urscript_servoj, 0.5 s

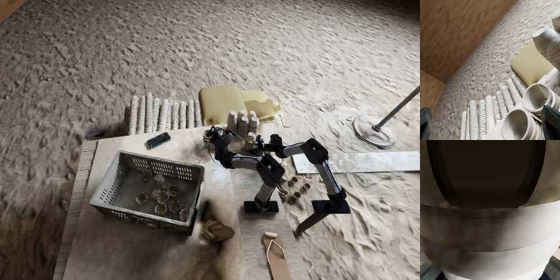R joints 35 144 83 38 -35 -11, 433 214 3, 28 90 -32, 95 -31 -4, 69. L joints 50 91 51 33 50 53, 374 460 250, 100 0 -8, -6 -67 -74, 97. Camera -426 542 1255, 59 -2 -81, -2 -100 2
servoj([0.6176, 2.5155, 1.4452, 0.6655, -0.6093, -0.1987]) # right
rq_move(76) # right
servoj([0.8787, 1.5830, 0.8930, 0.5676, 0.8791, 0.9292]) # left
rq_move(2) # left

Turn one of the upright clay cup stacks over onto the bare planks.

servoj([0.6185, 2.5226, 1.4477, 0.6804, -0.5697, -0.1999]) # right
rq_move(84) # right
servoj([0.9024, 1.7037, 0.9037, 0.5287, 0.8041, 0.7710]) # left
rq_move(0) # left
